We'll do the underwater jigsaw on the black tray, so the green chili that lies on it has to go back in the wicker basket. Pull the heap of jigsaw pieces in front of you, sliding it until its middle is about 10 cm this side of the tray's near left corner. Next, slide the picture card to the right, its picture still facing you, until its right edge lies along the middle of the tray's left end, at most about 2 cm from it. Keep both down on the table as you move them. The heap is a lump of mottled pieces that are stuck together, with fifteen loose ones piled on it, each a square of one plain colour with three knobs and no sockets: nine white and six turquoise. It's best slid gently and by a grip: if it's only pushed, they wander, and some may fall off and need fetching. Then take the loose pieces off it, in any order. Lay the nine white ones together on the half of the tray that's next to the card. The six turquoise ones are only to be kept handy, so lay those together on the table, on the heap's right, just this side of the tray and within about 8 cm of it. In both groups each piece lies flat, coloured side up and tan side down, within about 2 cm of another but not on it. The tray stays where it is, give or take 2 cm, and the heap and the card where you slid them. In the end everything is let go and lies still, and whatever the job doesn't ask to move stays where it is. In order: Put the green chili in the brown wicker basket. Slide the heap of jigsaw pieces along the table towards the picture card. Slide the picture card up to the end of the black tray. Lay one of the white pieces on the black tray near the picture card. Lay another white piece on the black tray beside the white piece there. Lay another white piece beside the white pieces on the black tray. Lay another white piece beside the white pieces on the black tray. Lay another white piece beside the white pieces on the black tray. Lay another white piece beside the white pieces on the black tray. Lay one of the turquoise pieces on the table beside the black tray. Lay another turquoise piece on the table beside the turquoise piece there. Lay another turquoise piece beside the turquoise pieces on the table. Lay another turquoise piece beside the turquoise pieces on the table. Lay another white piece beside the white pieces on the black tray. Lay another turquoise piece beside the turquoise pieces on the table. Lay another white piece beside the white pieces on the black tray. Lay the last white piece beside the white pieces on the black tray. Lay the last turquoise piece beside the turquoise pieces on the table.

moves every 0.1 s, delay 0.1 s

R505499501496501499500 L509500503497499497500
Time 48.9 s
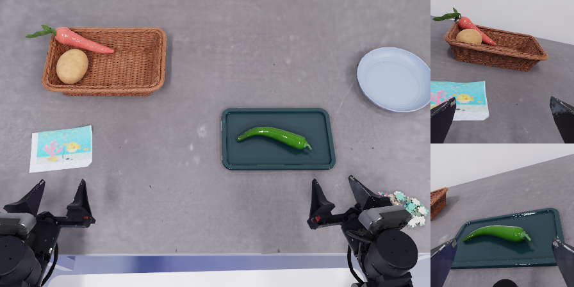C566 R557682310472521594593529521088 L424682307510515598597476494088

R510497503493501497500 L518500506494498495500
R515494504489501496500 L525496510493495492500
R516493505487501495500 L528492513492492490500
R514495504488501495500 L524491513494492490500
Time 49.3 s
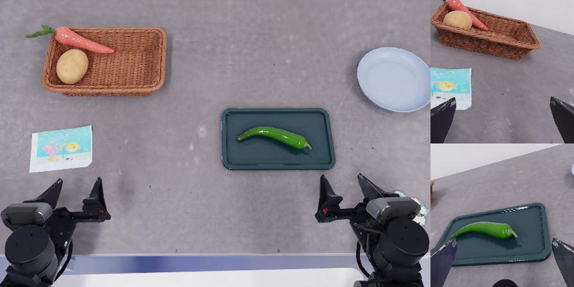C566 R562681312477532592595527514088 L433684309512525596595470496088

R514496504488500495500 L525491513494492489500
R517496504487501495500 L529493513492492488500
R515495504488501495500 L528494512492493489500
R515495503487501495500 L528495512492493489500
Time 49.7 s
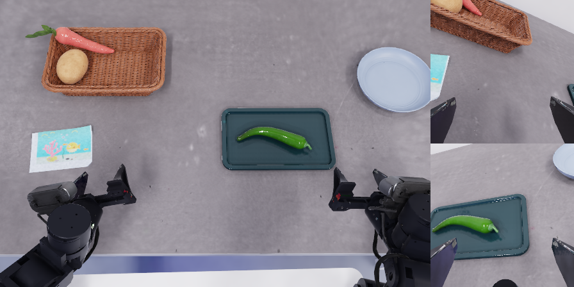C566 R568678314483548586597522507088 L445682314509535593591459507088

R517496503486501495500 L530497512490493489500
R517496503488501495500 L528498510491494490500
R517497503487502495500 L527499510490494490500
R519496504486502494500 L530500511489494490500
